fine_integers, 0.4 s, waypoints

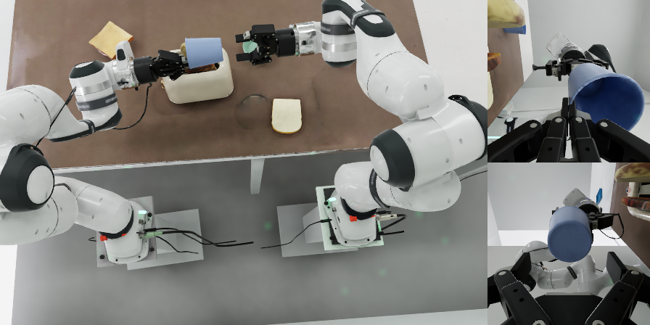R 387 -33 305, -7 100 1, -1 1 -100, 88. L 383 94 265, 7 -99 10, -1 10 100, 3. Camera -178 -26 1145, 27 -1 -96, -7 -100 -1
38695,-3287,30517,-15622,-511,602,8753,38320,9357,26524,14719,497,619,349

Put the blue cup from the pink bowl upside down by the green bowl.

38473,571,30620,-15617,-516,601,8737,38148,9435,26305,14759,552,624,47
